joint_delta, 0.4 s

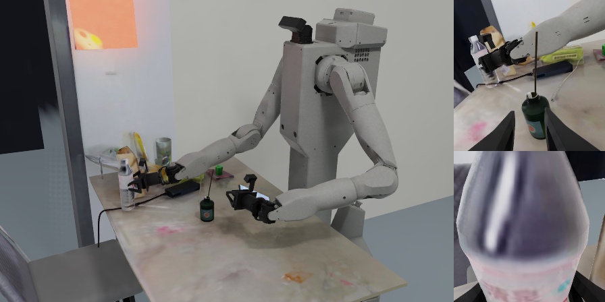R joints -30 -1 23 50 -18 3 -30, 850 -136 117, 96 -24 -17, -24 -97 -1, 59. L joints -7 39 -9 -93 30 -23 59, 495 215 171, 34 -94 0, -91 -33 -24, 26. Camera 1059 1694 926, -33 -88 -34, -94 35 0

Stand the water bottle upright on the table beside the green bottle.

R518494502553502468489459 L500500500500500500500501
